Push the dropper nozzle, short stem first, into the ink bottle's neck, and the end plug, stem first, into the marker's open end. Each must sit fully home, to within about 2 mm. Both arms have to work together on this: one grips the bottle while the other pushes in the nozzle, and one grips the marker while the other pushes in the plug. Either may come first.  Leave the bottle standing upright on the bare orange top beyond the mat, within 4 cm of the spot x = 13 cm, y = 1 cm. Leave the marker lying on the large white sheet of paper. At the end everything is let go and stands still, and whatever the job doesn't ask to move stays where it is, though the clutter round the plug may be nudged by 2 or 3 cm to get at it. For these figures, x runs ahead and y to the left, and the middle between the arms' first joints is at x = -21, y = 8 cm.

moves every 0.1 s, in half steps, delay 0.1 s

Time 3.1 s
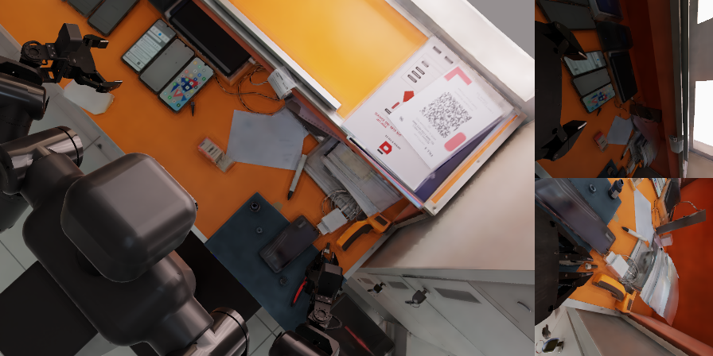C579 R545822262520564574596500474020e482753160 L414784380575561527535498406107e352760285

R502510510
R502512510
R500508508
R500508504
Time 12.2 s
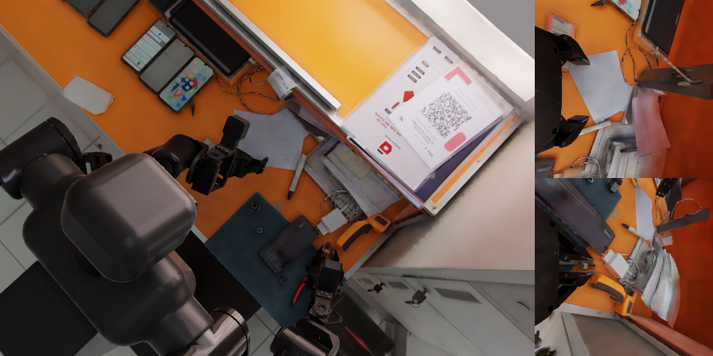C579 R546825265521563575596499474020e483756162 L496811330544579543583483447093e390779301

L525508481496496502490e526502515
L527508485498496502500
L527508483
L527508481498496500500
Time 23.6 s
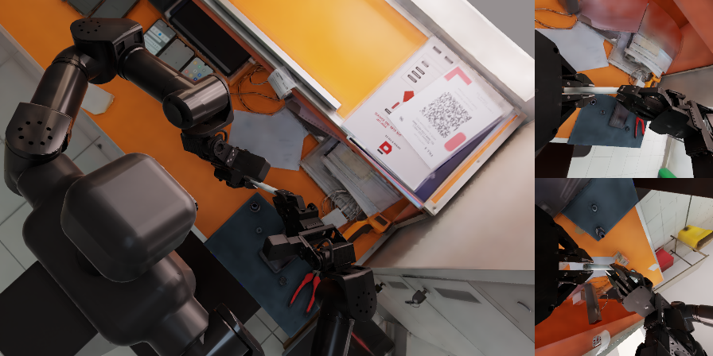C579 R512787297451554568520431569014e522753179 L498791305546586477455500411013e414740365

R496498500500500500506 L504496494
hold
hold
hold
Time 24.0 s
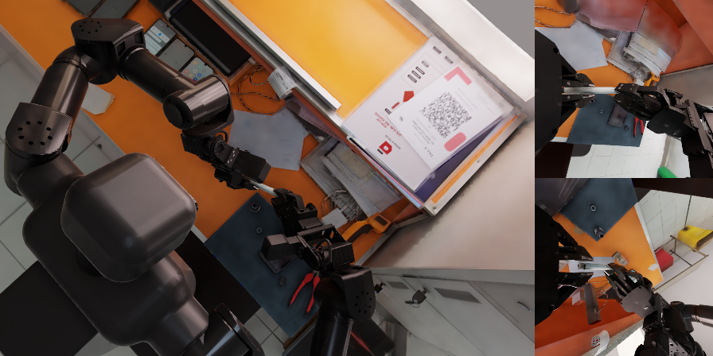C579 R511787297451554568520431569021e522753178 L498791304547585476455500411013e414740365

R514502498
R526504497
R534504497
R536502495
R526502497500500500486
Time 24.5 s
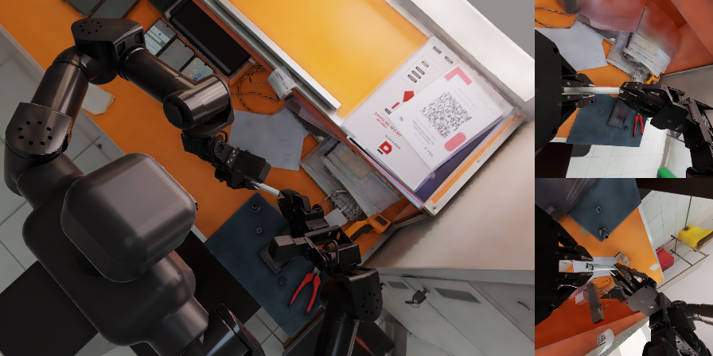C579 R516788296451554568520431569021e523753179 L498791304547585476455500411013e414740365

R514502498500500500486
R498500502500498500483
R488500506500498500492
R482502509
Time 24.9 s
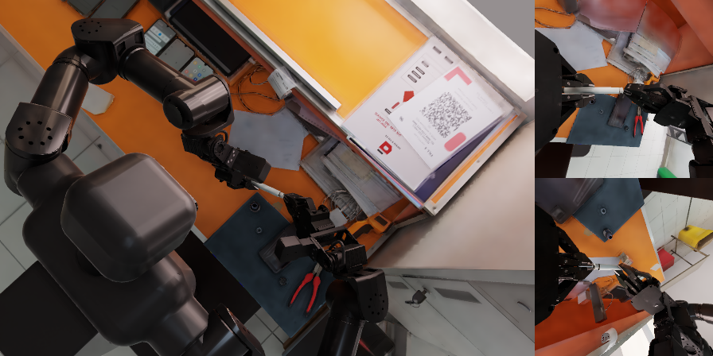C579 R518788296451554568520431569001e524753180 L498791304547585476455500411013e414740365

R482504509
R478504509
R476504509
R478502507
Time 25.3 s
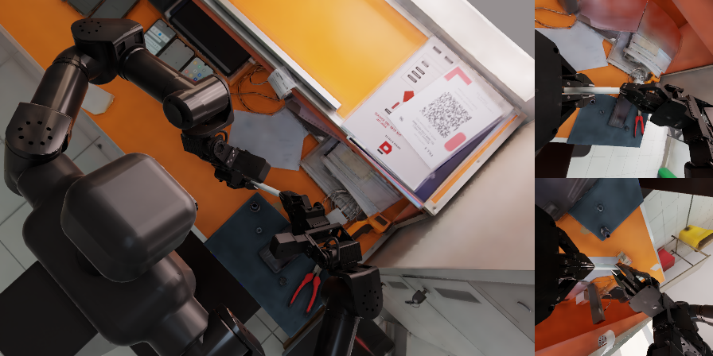C579 R516789298451555568520431570000e523754181 L498791304546586477455500411013e414740365

R478500505 L504496496
R494496498 L504496494
R508492488 L506494494
R517500479500502506514 L506494494
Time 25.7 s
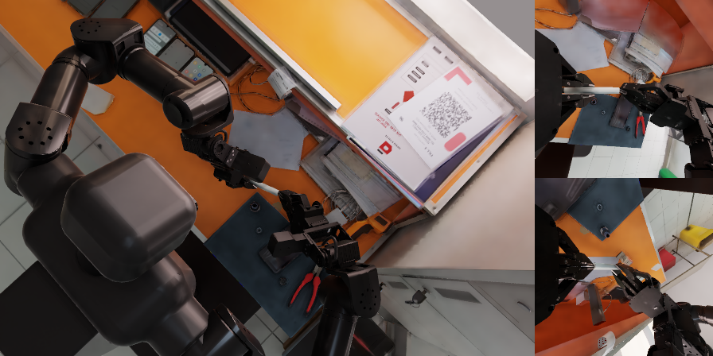C579 R515789298451555568520431570000e522754180 L498791304546586477455500411013e414740365

R523510475496510510508 L504498500
R509528470487518520518
R495540472485522526512
R481544475485522528521
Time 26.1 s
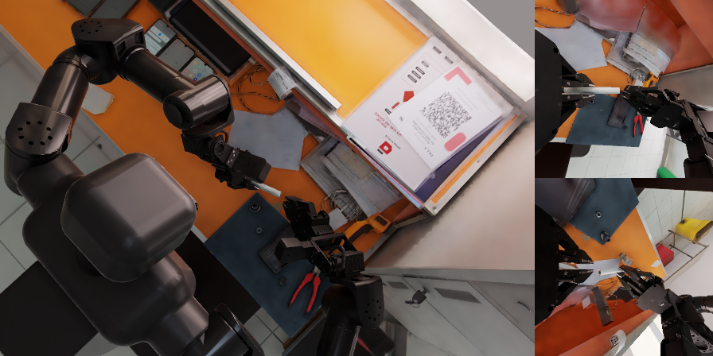C579 R518792293452553570533437570014e521752176 L498790304547585476455500411013e414740365

R479542479485522528515
R474536485485522528515
R472532489485524528508
R470526493485524528510
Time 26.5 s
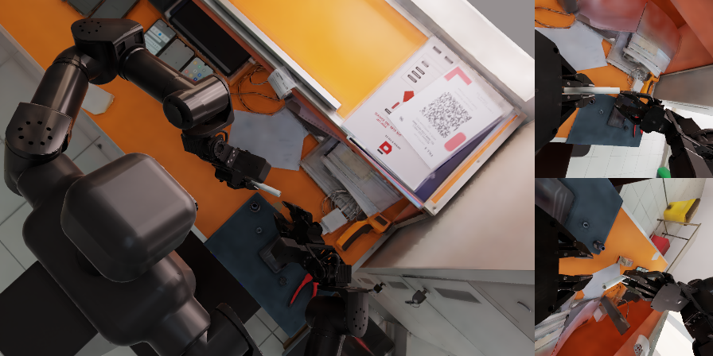C579 R514800290453551572555453569034e515752172 L498791304547585476455500411013e414740365

R468526495485522528507
R468526497485522528511
R468526497485522528508
R468524497487520526511
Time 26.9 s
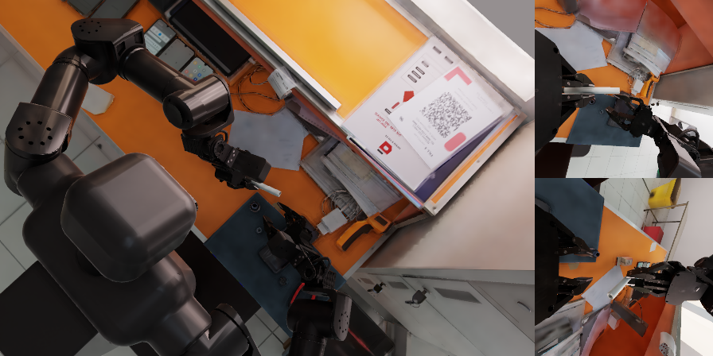C579 R508806289456551574573473562045e509754169 L498791304547585476455500411013e414740365

R472520499489518522508
R478516499491514518505
R486508500496508510500
R488508500496506508506
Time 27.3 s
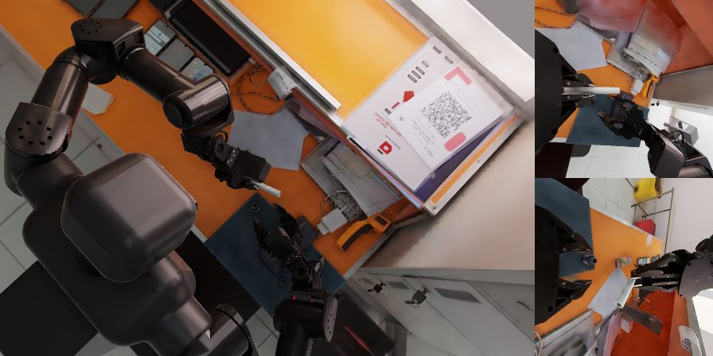C579 R504810289457550575583488555054e505755168 L498791304547585476455500411013e414740365

R488508500496506510506
R488508500496508510505
R490508500496508508500
R488508500496508510500
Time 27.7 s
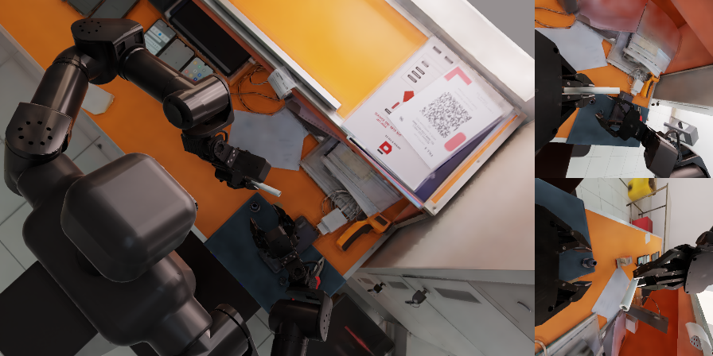C579 R502811289458550576586494551059e502756167 L498791304547585476455500411013e414740365

R488508500496508510500
R492504500498504506500
R496500500
hold
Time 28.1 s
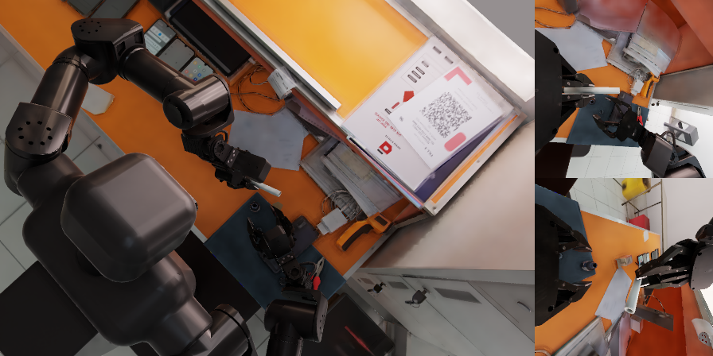C579 R500813289459550576588500547059e501756167 L498791304547585476455500411013e414740365

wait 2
L502504502e504498500
L512520510502498500490e506490504
L523538523506498500490e510480508
L529558537510500498490e512472512
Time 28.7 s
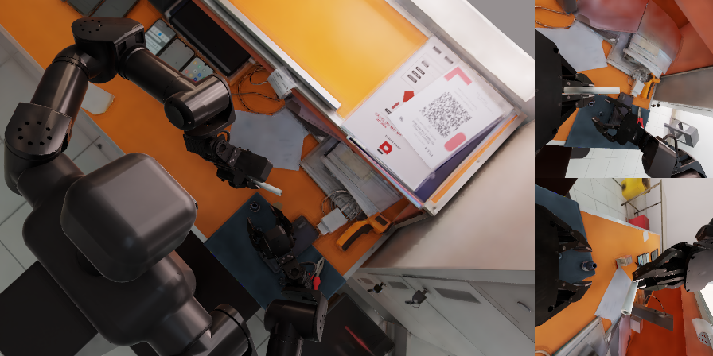C579 R500813289459550576588500548059e500756167 L500793306547585478456501410013e414739366

L530570551512504496490e510464514
L524578567516510497490e507458516
L515580583520516497490e505454516
L501576590520522499490e503454516
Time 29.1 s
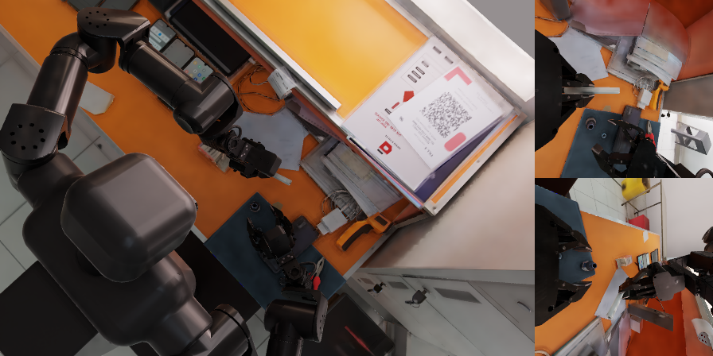C579 R500813289459550576588500548059e500757167 L506807316549585483451511413013e416732368

L485572594522524501490e499454516
L475562591522526503490e498458514
L465552579520526507490e498462510
L468536565516522507490e496470508
